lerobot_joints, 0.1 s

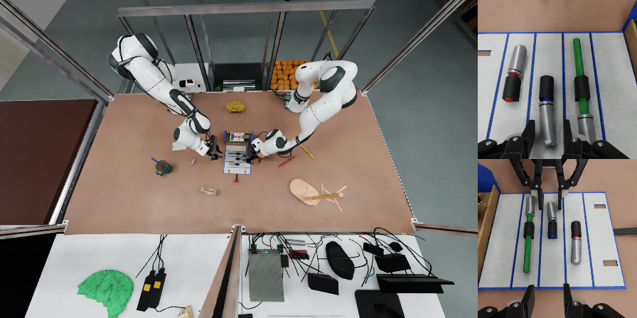R joints 8 26 28 -124 54 160 -104, 486 -118 84, 2 57 -82, 100 -4 0, 34. L joints 10 54 -47 -115 17 168 59, 491 61 24, -4 -57 -82, -100 7 0, 33. Camera 859 38 1039, -33 -2 -94, 0 100 -2
{"right_j1.pos": 8.2, "right_j2.pos": 25.8, "right_j3.pos": 28.3, "right_j4.pos": -123.6, "right_j5.pos": 53.5, "right_j6.pos": 159.9, "right_j7.pos": -104.2, "right_grip.pos": 38, "left_j1.pos": 10.1, "left_j2.pos": 53.7, "left_j3.pos": -46.7, "left_j4.pos": -115.0, "left_j5.pos": 16.6, "left_j6.pos": 168.1, "left_j7.pos": 58.7, "left_grip.pos": 37}

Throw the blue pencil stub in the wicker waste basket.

{"right_j1.pos": 8.2, "right_j2.pos": 25.8, "right_j3.pos": 28.3, "right_j4.pos": -123.6, "right_j5.pos": 53.5, "right_j6.pos": 159.9, "right_j7.pos": -104.2, "right_grip.pos": 39, "left_j1.pos": 8.8, "left_j2.pos": 54.4, "left_j3.pos": -45.8, "left_j4.pos": -114.1, "left_j5.pos": 16.4, "left_j6.pos": 168.8, "left_j7.pos": 58.0, "left_grip.pos": 38}
